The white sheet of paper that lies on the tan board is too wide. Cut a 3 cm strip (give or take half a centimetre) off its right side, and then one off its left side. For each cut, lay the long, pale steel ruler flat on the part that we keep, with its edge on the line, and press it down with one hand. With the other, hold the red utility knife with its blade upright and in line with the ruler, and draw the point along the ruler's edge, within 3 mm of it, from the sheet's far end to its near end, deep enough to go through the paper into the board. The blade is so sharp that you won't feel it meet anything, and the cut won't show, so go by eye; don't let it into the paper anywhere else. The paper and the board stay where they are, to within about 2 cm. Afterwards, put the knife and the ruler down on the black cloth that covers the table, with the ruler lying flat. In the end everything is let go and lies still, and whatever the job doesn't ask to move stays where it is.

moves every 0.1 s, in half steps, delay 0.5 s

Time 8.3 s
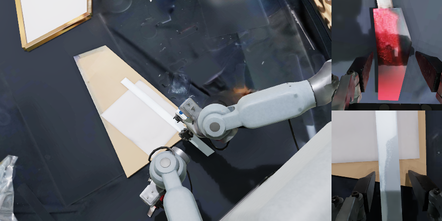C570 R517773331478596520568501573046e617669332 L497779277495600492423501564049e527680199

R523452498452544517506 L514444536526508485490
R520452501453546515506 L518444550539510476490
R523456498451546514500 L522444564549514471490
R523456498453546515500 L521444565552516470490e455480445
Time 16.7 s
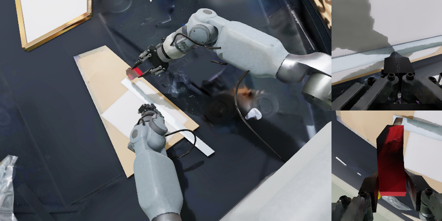C570 R474745373429569488562554443034e597673328 L488777356503576564420463548000e505681227

R519506484 L503510490
R520504483 L503510490
R523502483 L503512490
R523502483 L503512490e487498497
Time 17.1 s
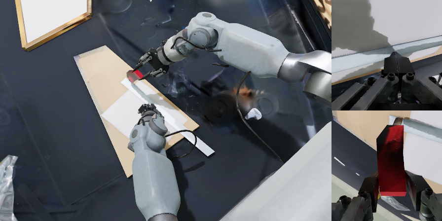C570 R474747372429569488562554443034e598673329 L488777356503576564420463547000e502681226

R523502483 L503512490e487498497
R524502481e532500496 L503512490
R524502481e532500496 L502512489
R524504478 L502510489
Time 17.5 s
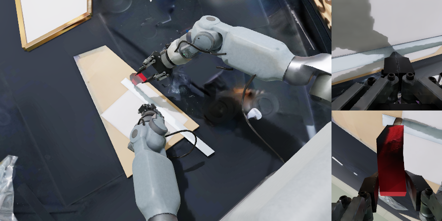C570 R477748369429570488562554443034e602674327 L488777356503576564420463547000e502681226

R522504477 L503512490
R524502478 L503512490
R525502480 L502512489
R525500480 L502512489
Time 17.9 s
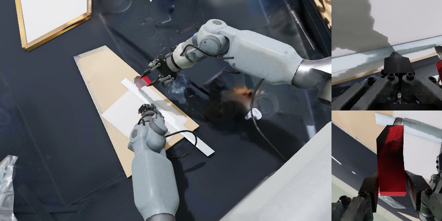C570 R482747366429570488562553443034e608674325 L489777356503576564420463547000e501681226

R525502480 L503512490
R525502480 L503512490
R527502478 L502512489
R527500478 L502512489
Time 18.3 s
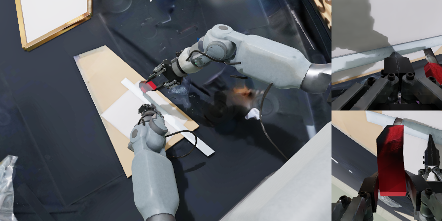C570 R486748361429570488563553443034e613675323 L489777356503576564420463547000e501681226

R528500477 L503512490
R528500477 L503512490
R529502475 L502512489
R528502477 L502512489
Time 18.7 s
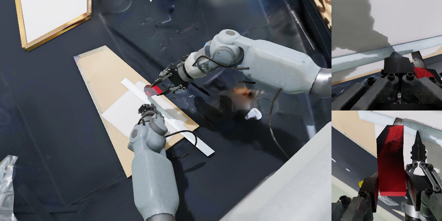C570 R491748357429570488563553443034e619675321 L489777356503576564420463547000e501681226

R531502476 L503512490
R531500476 L503512490
R529502475e526498472 L502512489
R528502477e526500472 L502512489
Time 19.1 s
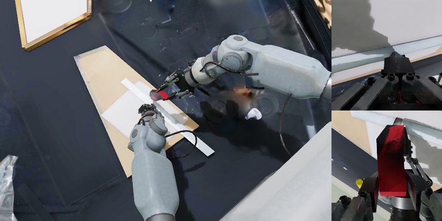C570 R496748352429570488563553443034e625674318 L489777356503576564420463547000e501681226

R528502474 L503512490
R528500474 L503512490
R529500475 L502512489
R531502476 L502510489
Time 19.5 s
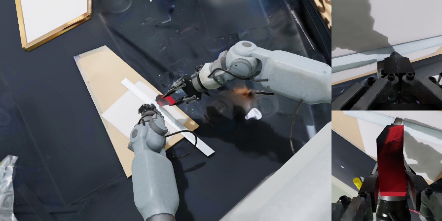C570 R501748348429570488563553443034e631673314 L489777356503576564420463547000e501681226

R531502476 L503512490
R531502476 L503512490
R528502477 L502512489
R529502475 L502512489
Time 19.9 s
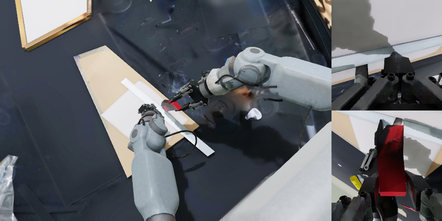C570 R506748343429569488562553443034e636673310 L489777356503576564420463547000e500681226

R529502475 L503512490
R531502476 L503512490
R531502476 L502512489
R529502475 L502512489
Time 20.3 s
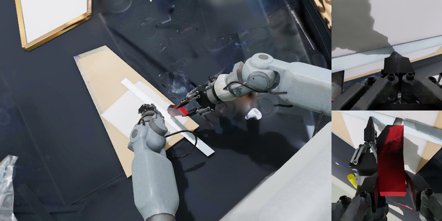C570 R512748338429569488562553443034e642670307 L489777356503576564420463547000e500681226

R529502475 L503512490
R529500475 L503512490
R525502480e520490477 L502512489
R521502484e515492479 L502512489
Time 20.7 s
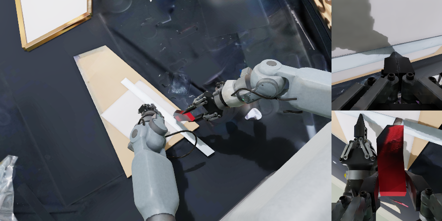C570 R517748333429569488562554443034e648668304 L489777356503576564420463547000e500681226

R519500484 L503510490
R516500485 L503512490
R512488489 L500488482497500500514
R507476495 L497464473497502500506
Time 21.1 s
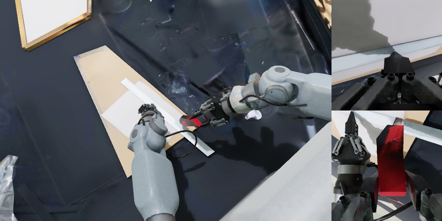C570 R522748329429570488562554443034e652665301 L489777356503576564420463547000e500681226

R501466498497500497490 L513440466501506498509
R497462497497498495490 L530422471504508498505
R489452501493498489490 L556416459504510498520
R482444503489498485490 L573414449505514497517
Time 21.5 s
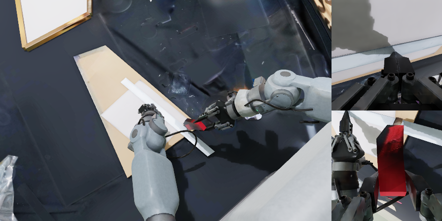C570 R525748326429570488562553443034e655664298 L488777356503577564420463548001e500680225

R484460507495498493490 L585414441504516495527e516490416
R491484508 L580412440504516495519e521488420
Re498504490 L579410441504514495527
R503502500e498504487 L573412439504512498519
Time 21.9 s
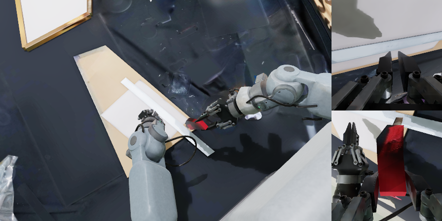C570 R526741325432572485565549442034e656663299 L491767346505579562422465551013e498680213

L566426454505512497520
L554444465504510495511
L526466485501504498506e511494481
L513482500e515502495
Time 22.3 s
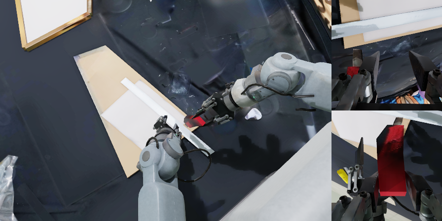C570 R523735325436575482567544441034e653664303 L506753332513579560427467559043e500677197

L503488508
L501490508
L502490507
L502490507
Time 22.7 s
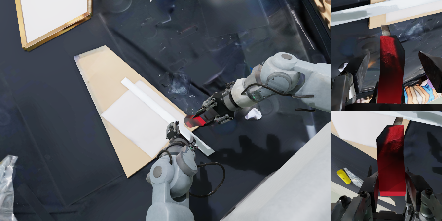C570 R524735325436575482567544440034e653665302 L517742321518578560430468564065e500673186

L500494506
L499496504
L500498503
hold
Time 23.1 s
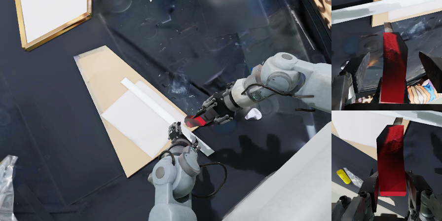C570 R524735325436575482567544441034e653665301 L518741321519578559430468564066e501674186

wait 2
L507508514
L513518527
L517524530
L515526526500500500500
L512520520e518510518
L510518513
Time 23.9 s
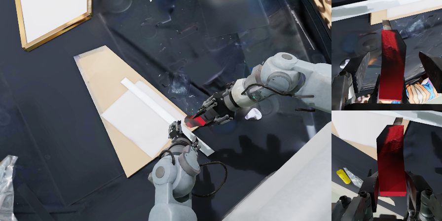C570 R524735325436575482567544441034e653665301 L518741322519578560430467564066e502674186

L505512507500500500460
L502508501500500500460
L501504498500500500468
L498502499500500500481
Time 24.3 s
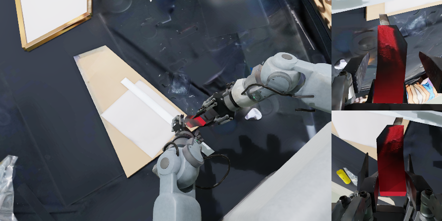C570 R524735325436575482567544441034e653665301 L521744328519577561430467563066e504677192

R501500498499500502527 L498502499500500500481
R501500498499500502527 L498502499500500500481
R502502501500500500521
R500500503500500500506
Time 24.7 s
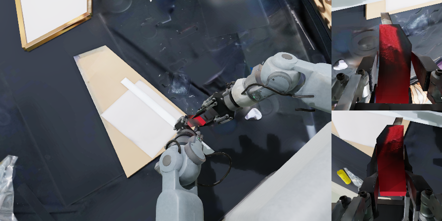C570 R524735326436575483567544441034e653665301 L522746330519577561430467563043e506677193

R518492518501498498500 L483500477
R537484534504498498500 L465500457502500504490
R530498533515484495500e508490518 L436502430505498507490
R514514517522472493500e489502528 L426500411506498505490
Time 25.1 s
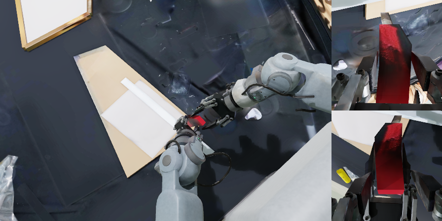C570 R524735325436574482567544440057e654664301 L522746330519577561430467563043e506677193

R491532508530460489500 L413502402503496508490
R484548500537452484500 L415500406503496508490e499446415
R474550494540448484496 L408500429503498505490e501460443
R474550491540448484500 L400502448502498504490
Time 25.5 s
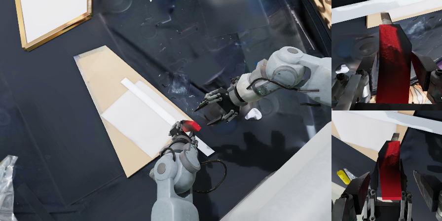C570 R528734329438576482570544444059e655663304 L517746324518576562431465563043e504674187

R474550491537448484495 L384500482
R475552492537448484500 L378502504
R475552492538448483500 L395500518500498503490e491524535
R477552490538448483500 L418502519e508528536
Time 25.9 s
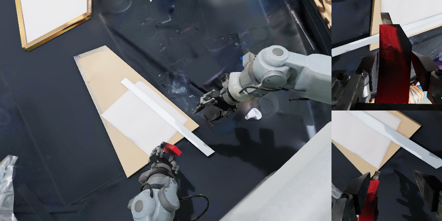C570 R528742331451586485586546479059e649664312 L500746306513575565431459560043e500665171

R477552490538448483495 L463502513
R478554492538448483495e435502545 L482498506
R479556490533454486500e440498546
R484558497529460488500 Le525512505
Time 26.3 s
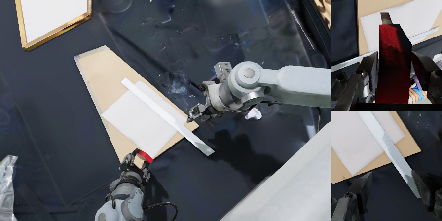C570 R523753331465594497590534526054e638668319 L478746303512574566432458560043e495662170

R495558493515478492500 Le529514506
R501556493504494495500
R503542503e477496517
R502528501e480492523
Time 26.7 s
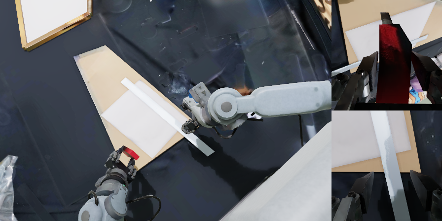C570 R519763330475596514576511564050e626671325 L470746305511574566432457559043e496665174

R500512506
R502506501 Le517508504
Le516506503
hold
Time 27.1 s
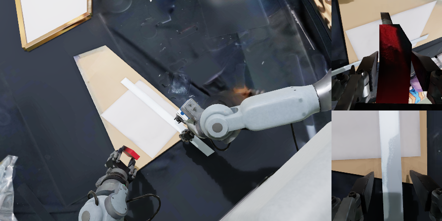C570 R517774329477595520567501574050e619671328 L471746305511574566432458559043e498667174

hold
hold
R498502499500500500493
R498504499500500500493
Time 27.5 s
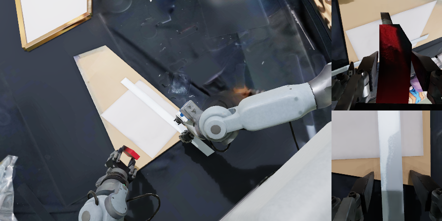C570 R518777330477595520567500574050e617671330 L471746305511574566432458559043e500667175

R500504500500500500495
Re497496510
R502502501500500500471e497496510
R503502503500498500471
R503502503500500500480
